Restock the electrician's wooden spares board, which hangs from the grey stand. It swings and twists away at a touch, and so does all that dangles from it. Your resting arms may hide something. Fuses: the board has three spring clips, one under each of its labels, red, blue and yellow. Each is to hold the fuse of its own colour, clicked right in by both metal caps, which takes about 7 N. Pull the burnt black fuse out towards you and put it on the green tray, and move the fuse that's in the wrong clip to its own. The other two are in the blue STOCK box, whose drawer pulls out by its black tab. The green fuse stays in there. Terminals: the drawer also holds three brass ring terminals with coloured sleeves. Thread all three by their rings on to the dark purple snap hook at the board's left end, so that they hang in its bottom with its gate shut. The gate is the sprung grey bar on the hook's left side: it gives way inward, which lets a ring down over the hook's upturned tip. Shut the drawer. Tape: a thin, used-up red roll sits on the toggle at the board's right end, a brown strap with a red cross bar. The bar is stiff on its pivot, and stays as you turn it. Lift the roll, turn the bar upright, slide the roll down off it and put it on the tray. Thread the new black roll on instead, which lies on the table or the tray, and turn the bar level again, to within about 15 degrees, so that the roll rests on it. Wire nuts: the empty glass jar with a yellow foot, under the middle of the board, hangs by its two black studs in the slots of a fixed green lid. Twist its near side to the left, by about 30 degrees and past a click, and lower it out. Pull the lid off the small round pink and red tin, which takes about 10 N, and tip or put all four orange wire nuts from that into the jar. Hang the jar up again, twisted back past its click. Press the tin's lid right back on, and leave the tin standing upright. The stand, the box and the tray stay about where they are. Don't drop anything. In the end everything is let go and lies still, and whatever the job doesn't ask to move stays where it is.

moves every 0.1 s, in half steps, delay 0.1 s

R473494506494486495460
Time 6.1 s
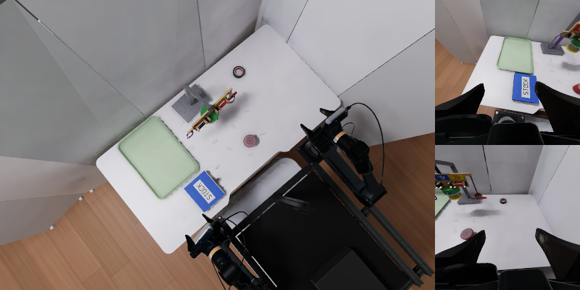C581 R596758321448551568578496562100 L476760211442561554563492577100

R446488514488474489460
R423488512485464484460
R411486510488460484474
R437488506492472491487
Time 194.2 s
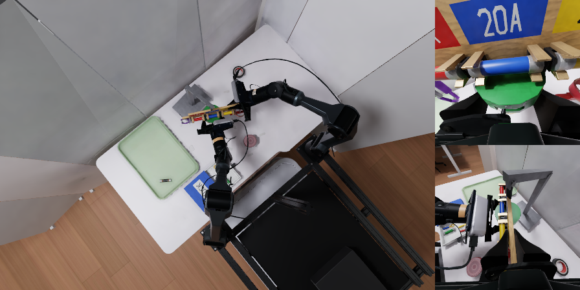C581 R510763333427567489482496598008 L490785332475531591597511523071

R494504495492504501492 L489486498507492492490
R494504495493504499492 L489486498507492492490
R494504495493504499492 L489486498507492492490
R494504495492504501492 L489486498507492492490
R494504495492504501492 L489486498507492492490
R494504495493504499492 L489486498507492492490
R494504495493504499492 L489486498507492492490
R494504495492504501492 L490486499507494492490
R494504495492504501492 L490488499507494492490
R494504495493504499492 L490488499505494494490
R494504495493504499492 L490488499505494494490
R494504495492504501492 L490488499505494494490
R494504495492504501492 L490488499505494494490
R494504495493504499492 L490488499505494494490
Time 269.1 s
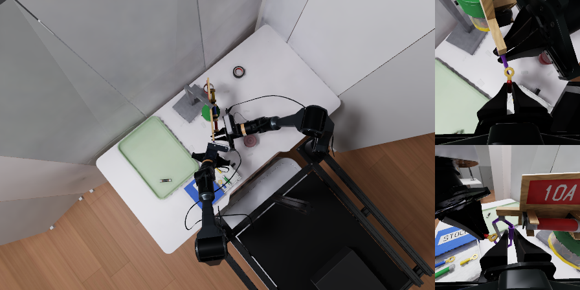C581 R491782302406528479478500597010 L494785288511586551599497483009

R493486502 L502500501498488493492
R493488502
R493488502
R493486502
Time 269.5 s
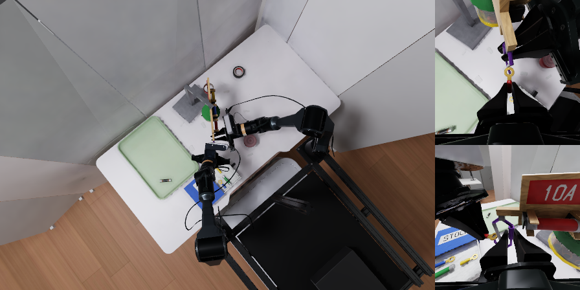C581 R491782302406528479478500597010 L494786288511586550599494489009

R493486502
R493488502
R493486502
R493486502
R493488502
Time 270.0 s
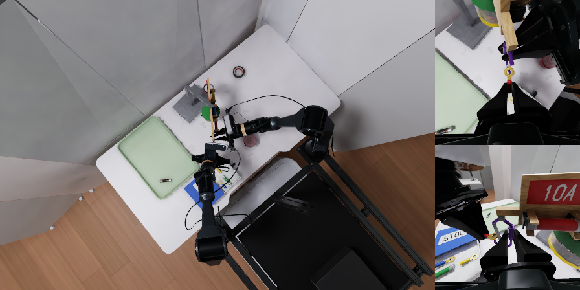C581 R491782302406528479478500597010 L494786288511586550599494489009

R493488502
R493486502
R493486502
R493488502
R493488502
R493486502 L502500494500508506492
R493486502 L501500490501514508492
R493488502 L501502493502512507492
R493488502 L501502496502508504492
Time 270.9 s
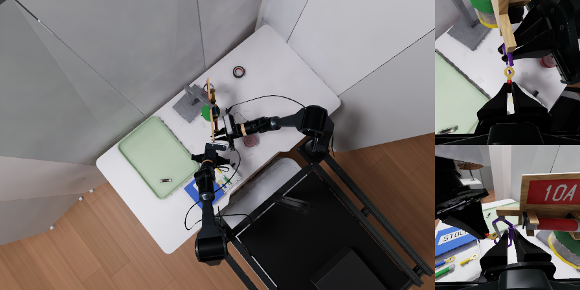C581 R491782302406528479478500597010 L493785288510586551599497485009

R493486502 L501502496
R493486502 L501502496
R493488502 L501502496
R493488502 L501502496
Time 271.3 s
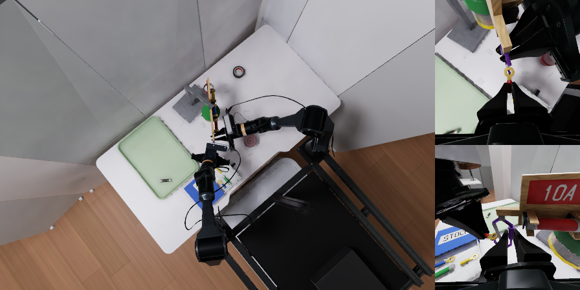C581 R491782302406528479478500597010 L493785288510586551599498483009

R493486502 L501500496
R493486502
R493488502
R493488502
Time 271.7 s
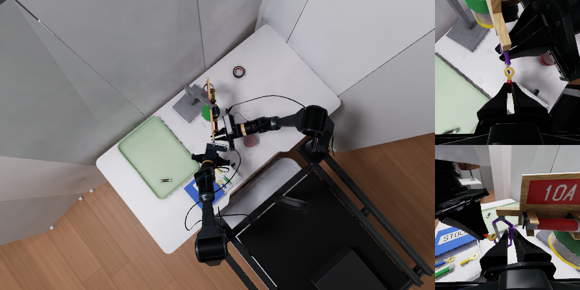C581 R491782302406528479478500597010 L494785287511586551599497483009

R493486502
R493486502
R493488502
R493486502
R493486502
R493488502 L498500506500498500492
R493486502 L498502509498496499492
R493486502 L500512506
R493488502 L500520503
R493486502 L500520500
R493486502 L501524498
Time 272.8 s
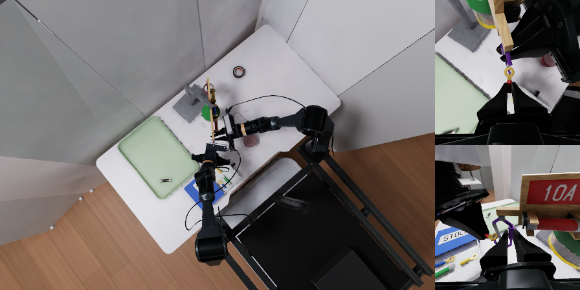C581 R491782302406528479478500597010 L493786288510585552599497485009

R493488502 L503526497
R493486502 L503528497
R493486502 L503528497
R493486502 L503518497
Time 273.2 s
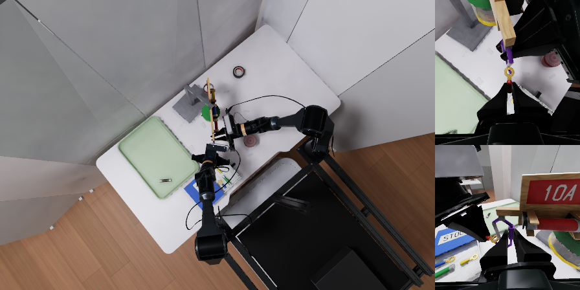C581 R491782302406528479478499597010 L493788288510585552599497485009

R493488502 L501508498
R493488502 L501506498
R493488502 L501506498
R494488500 L501506498
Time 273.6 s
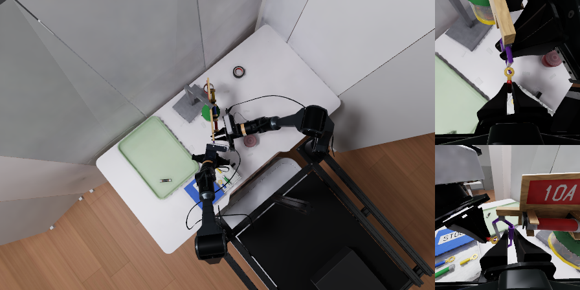C581 R491782302406528479478499597010 L493789288510585552599497485009

R494488500 L501506498
R494488500 L501506498
R494488500 L501506498
R494488500 L501506498
R494490500 L501504498
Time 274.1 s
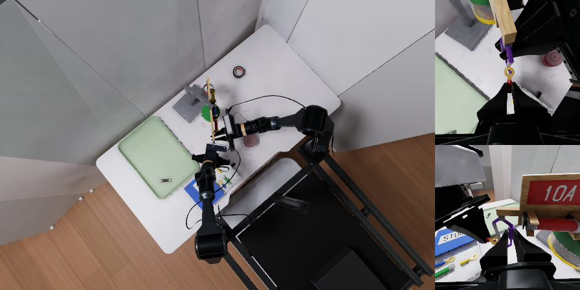C581 R491782302406527479477499597010 L494789288510585551599497485009

R495490503
R495490503
R495492503
R496492505
